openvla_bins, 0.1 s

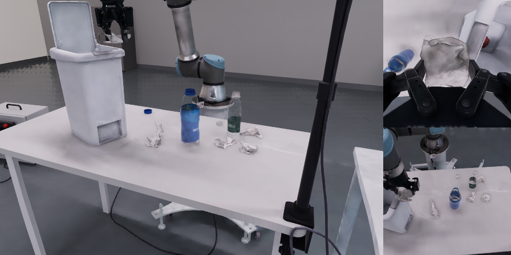R -246 -290 935, 2 93 38, -86 -18 47, 69. Camera 484, 0 -92 -40

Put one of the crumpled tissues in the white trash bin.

120 118 133 128 133 129 172
